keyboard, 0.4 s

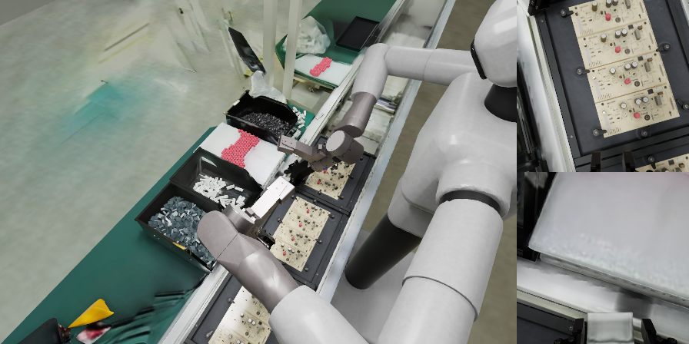R 93 807 560, -56 82 15, 22 -3 98, 53. L 19 714 311, 32 89 32, 71 0 -70, 20. Camera 829, 0 81 59, 100 0 0

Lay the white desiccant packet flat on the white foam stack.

R> d1 f6 s1 L> x1
